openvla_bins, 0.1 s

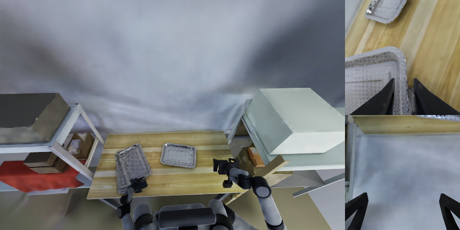R 286 262 798, -4 -16 99, -100 0 -5, 90. L -217 485 1043, 48 -15 86, 41 91 -7, 23. Camera 1164, 0 -68 -73

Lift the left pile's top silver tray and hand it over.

128 128 128 128 128 128 254 131 132 137 138 125 125 65
